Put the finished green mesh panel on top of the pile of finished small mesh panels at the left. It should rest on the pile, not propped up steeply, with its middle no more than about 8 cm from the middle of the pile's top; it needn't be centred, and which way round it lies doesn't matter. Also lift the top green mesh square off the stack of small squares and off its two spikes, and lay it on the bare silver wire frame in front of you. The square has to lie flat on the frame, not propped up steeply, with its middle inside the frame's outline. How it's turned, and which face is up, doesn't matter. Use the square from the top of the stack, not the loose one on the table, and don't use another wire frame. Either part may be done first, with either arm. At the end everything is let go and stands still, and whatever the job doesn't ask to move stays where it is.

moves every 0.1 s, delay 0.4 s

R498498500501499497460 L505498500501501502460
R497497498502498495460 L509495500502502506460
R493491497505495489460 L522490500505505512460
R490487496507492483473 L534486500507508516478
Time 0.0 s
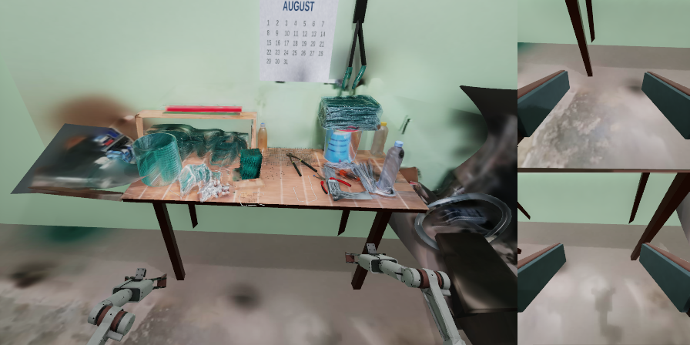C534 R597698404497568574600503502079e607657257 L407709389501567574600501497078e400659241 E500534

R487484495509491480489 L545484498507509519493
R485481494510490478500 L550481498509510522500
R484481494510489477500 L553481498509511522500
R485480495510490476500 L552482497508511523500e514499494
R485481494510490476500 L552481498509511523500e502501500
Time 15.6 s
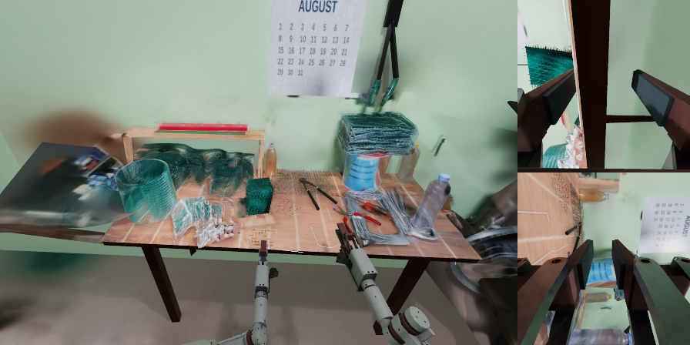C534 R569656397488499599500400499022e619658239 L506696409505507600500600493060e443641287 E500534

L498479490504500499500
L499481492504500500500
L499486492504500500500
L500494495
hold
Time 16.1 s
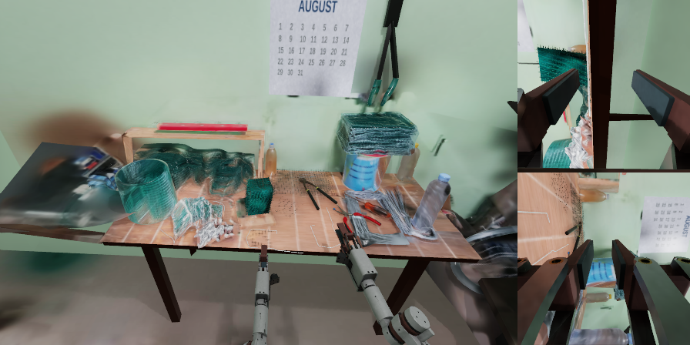C534 R569656397488499599500400499022e619658239 L506692402505505600500600495060e438647280 E500534

hold
hold
L500507501497500500500
L500513501494500500500
L513511502496500500500
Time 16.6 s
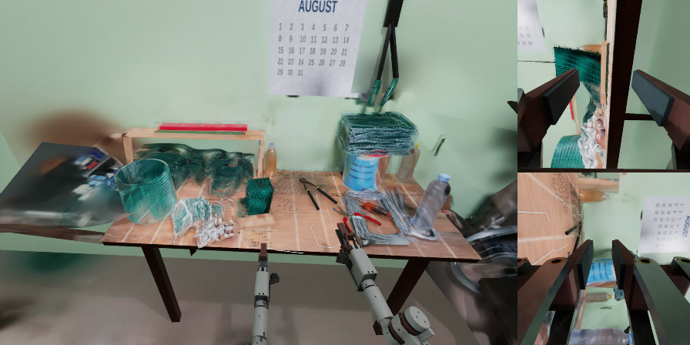C534 R569656397488499599500400499022e619658239 L506688400505501600501600499060e436649277 E500534

L526509504498499500500
L534505505
L537500505
L538495505499505502500e510503520
L524498503501503501500
L505501502502497499500
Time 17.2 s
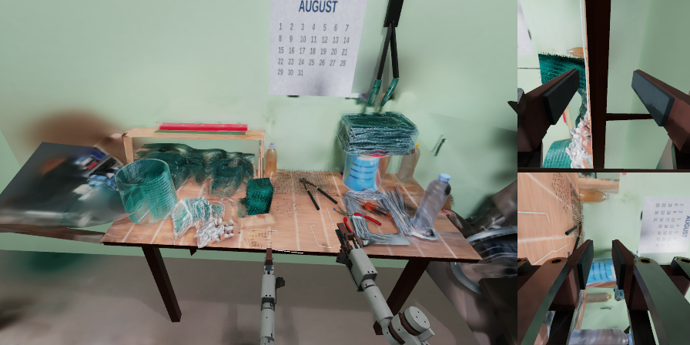C534 R569656397488499599500400499022e620659239 L512695400504508600501600492060e443646280 E500534

R500498500 L516504501499501500500
R499495500 L516503501500501500500
R498494499 L505502502502497499500
R499493498 L514503502499502499500
R499493498 L514503502500502500500
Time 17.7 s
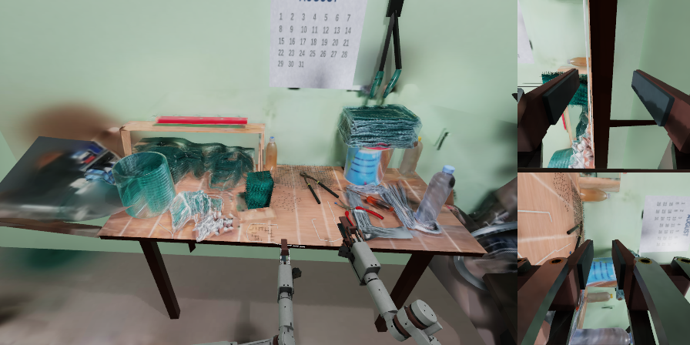C534 R568648397489499599500400499022e622656242 L523684402507509599499600491060e447637289 E500534

R499491499e521521523 L504500501501498500500e500530502
R499493499e520525524 L503503501501495500500e500534501
R499494499e515526522 L515503502500502500500e500533503
R499495499e513526522 L514503502500502500500e500533504
R499493499e513526524 L504501501501498500500e500533503
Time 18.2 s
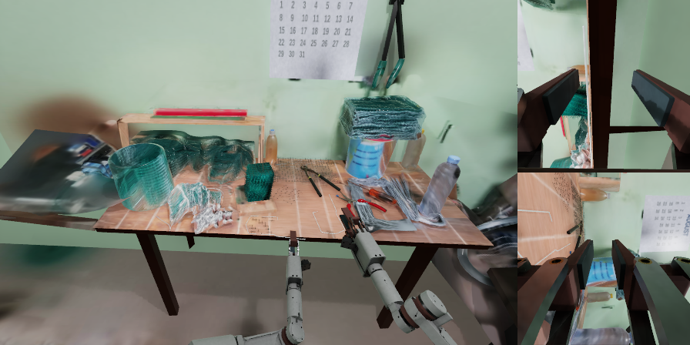C534 R567636397490499600500400499022e626653246 L529673403510509599500600491060e445635291 E500534

R499492499e512526525 L502502500e500534502
R499492499e510526525 L503502501501496500500e500533503
R499491498e509526526 L505505501500499499500e500533504
R498491498e508525526 L505505501e500533504
R499491499e506525528 L503502501501497500500e500532504
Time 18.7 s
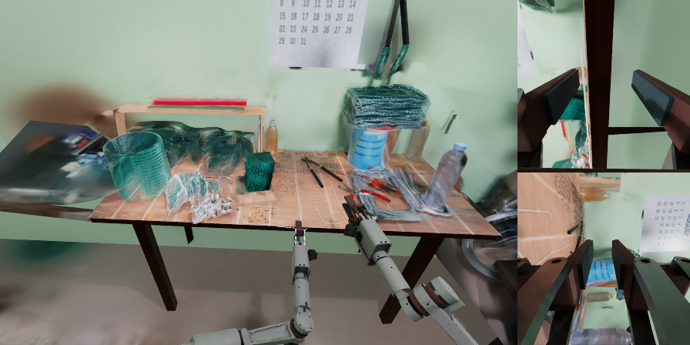C534 R566624400490499599500400499022e631650256 L532661406509509599499600491060e445634294 E500534

R499491499e505525528 L504504501501500500500e500532504
R499491499e504517522 L504505500e500523503
R499491498e503509516 L501502500e500514502
R499490498
R499490499
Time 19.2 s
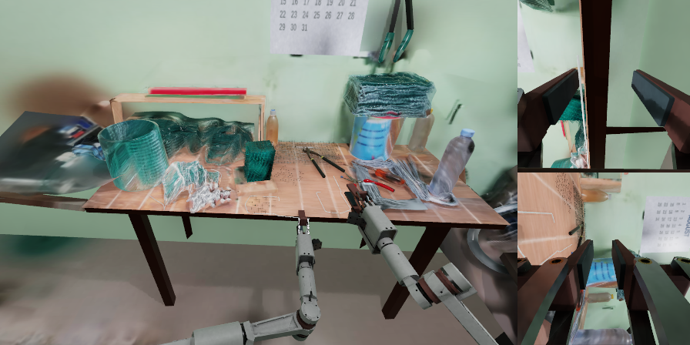C534 R567614396489499599500400499022e636648261 L535651403508508599500600492060e448634291 E500534

R499492500
R500494500
R500496499
hold
hold
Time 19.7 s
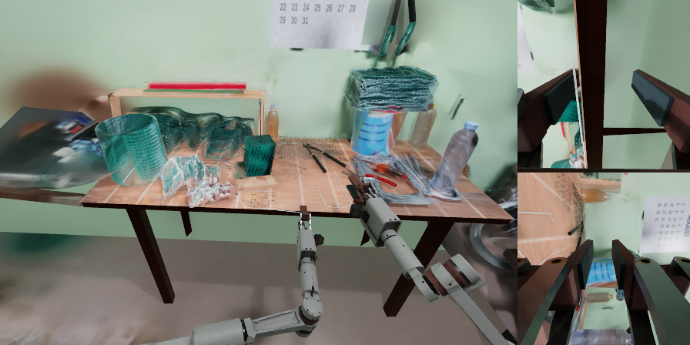C535 R568608395489499599500400499022e637647263 L537647402509508599500600492060e448635292 E500534

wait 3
L499495500500498500500
L497489500500497500500
L481494503
L465499506
R500497500 L453502508e465525487
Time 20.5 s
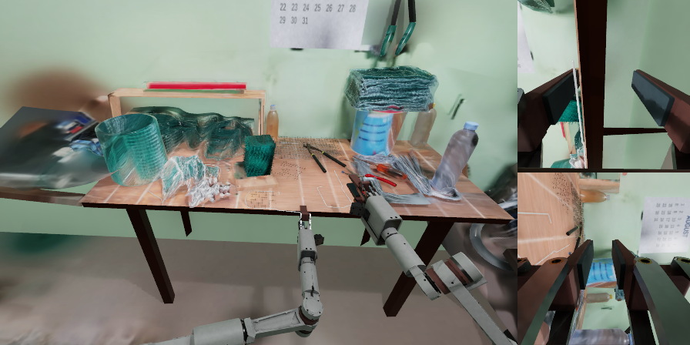C535 R568607395489500599500400500022e637647264 L537646402508508599500600492060e447636292 E500534

R500495500 L448502509e464528480
R500496500 L449503508
R500497500 L457503507
L475506504e487513484
L489510502e502511480
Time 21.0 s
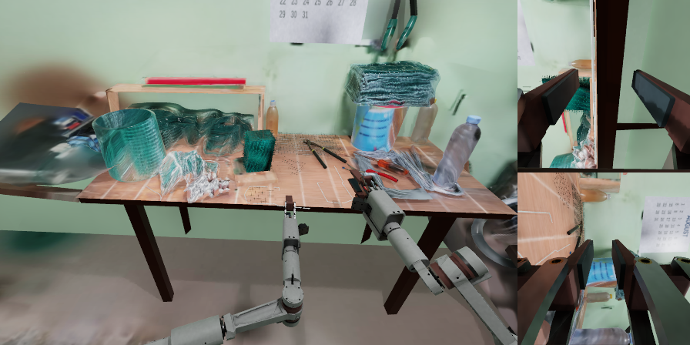C534 R569601398488499599500400499022e640644271 L523636407506508600500600492060e439638292 E500534

L496514499
L499513500
L500507500
Le504502494
Le504502494
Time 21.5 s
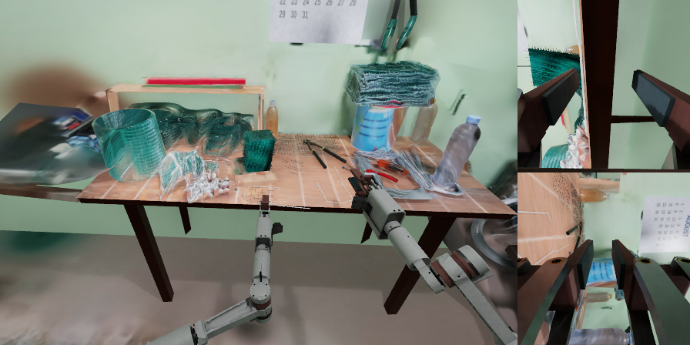C534 R569600398488499599500400499022e640644271 L507639410505507600500600493060e428646286 E500534

L499503500
hold
hold
L500502497
L500504495
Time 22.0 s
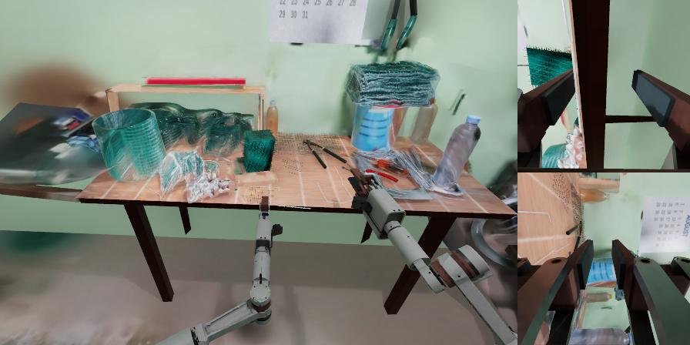C534 R569600398488499599500400499022e640644271 L507640410505506600500600494060e429646284 E500534

L500503491
L499502487e504508483
L499503487e505508481
L498504489
L500503494
L500502498
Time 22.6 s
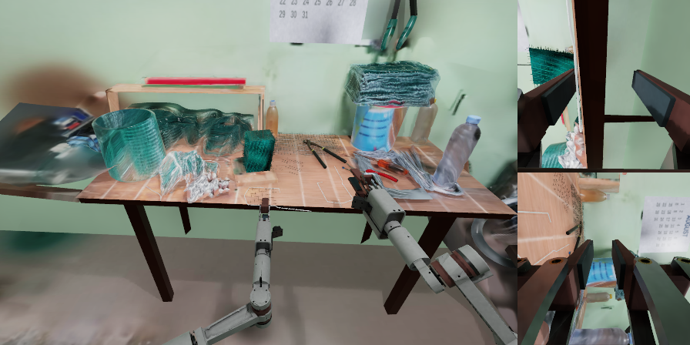C534 R569600398488499599500400499022e640644271 L507640407505506600500600494061e429647282 E500534

hold
hold
L500496500
L500491500
L500485496502500500500
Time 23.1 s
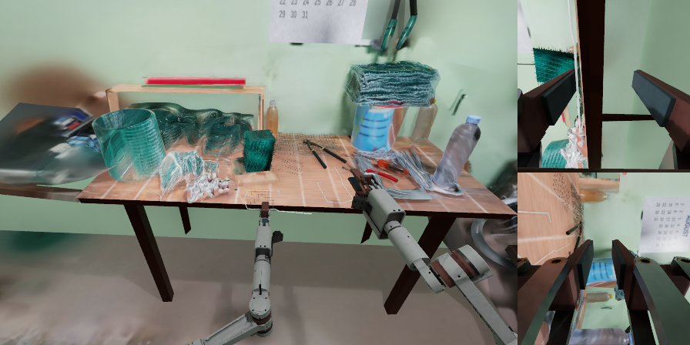C534 R569600398488499599500400499022e640644271 L507640404505506600500600494061e430650277 E500534

L500479491505500500500
L501483491505500500500e503503491
L501489493504500500500e505503490
L500496496
hold
hold
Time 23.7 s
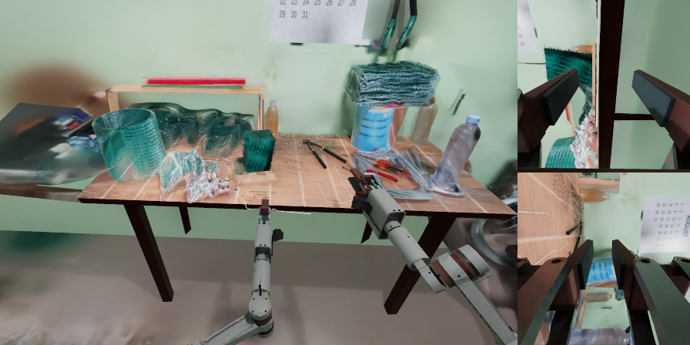C534 R569600398488499599500400499022e640644271 L507635401505503600500600497061e430650276 E500534

hold
L500500501500500500460
L500500501500500500460
L500500500500500500460
L500500500500500500471
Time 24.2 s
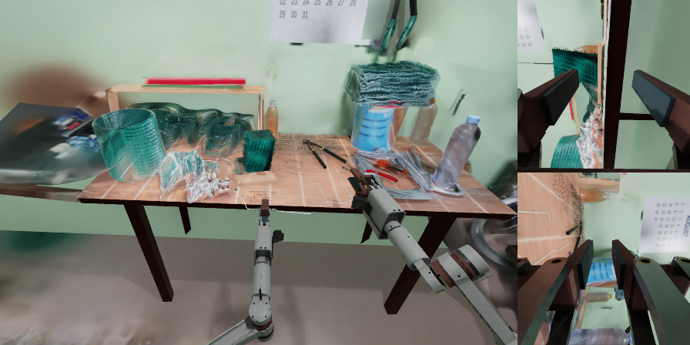C534 R569600398488499599500400499022e640644271 L507633400505501600500600499061e430651274 E500534

L500500500500500500486
hold
hold
hold
hold
